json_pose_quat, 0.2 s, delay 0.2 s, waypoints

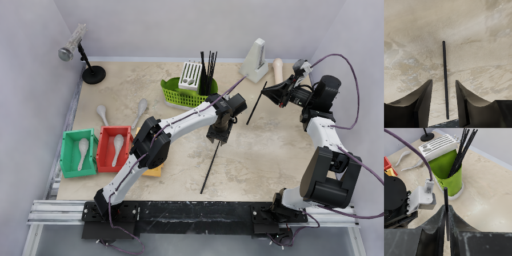R 383 -250 259, 57 82 -8, 80 -57 -20, 5. L 272 -93 67, 16 -13 -98, -37 -93 6, 30. Camera -152 11 975, 47 0 -88, 1 -100 0
{"right": {"position": [0.383, -0.250, 0.259], "rotation": [0.372, -0.681, -0.274, -0.569], "gripper": 0.005}, "left": {"position": [0.272, -0.093, 0.067], "rotation": [0.048, 0.977, -0.186, 0.090], "gripper": 0.030}}

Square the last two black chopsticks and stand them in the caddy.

{"right": {"position": [0.392, -0.271, 0.294], "rotation": [0.342, -0.642, -0.314, -0.610], "gripper": 0.000}, "left": {"position": [0.265, -0.093, 0.033], "rotation": [0.010, 0.983, -0.178, 0.039], "gripper": 0.031}}
